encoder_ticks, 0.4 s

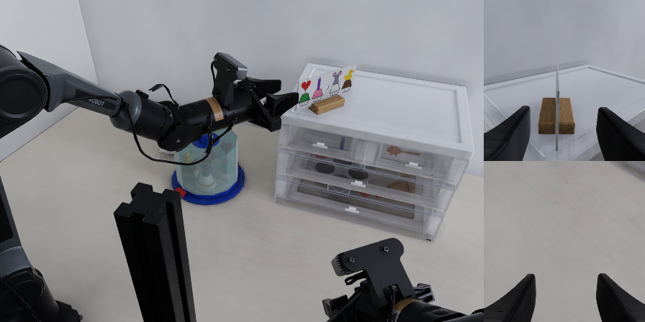R joints 33 41 -13 6 21 -7, 153 -153 150, 52 49 -70, 68 -73 -1, 45. L joints -29 100 -53 19 -44 -13, 433 38 296, 79 -61 1, -61 -79 0, 48. Camera -199 -140 657, 72 30 -62, 38 -93 0
2427,2514,1900,2111,2291,1970,45,1719,3182,1450,2260,1544,1898,48

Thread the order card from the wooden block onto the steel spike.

2427,2514,1900,2111,2291,1970,45,1727,3184,1449,2268,1543,1892,47
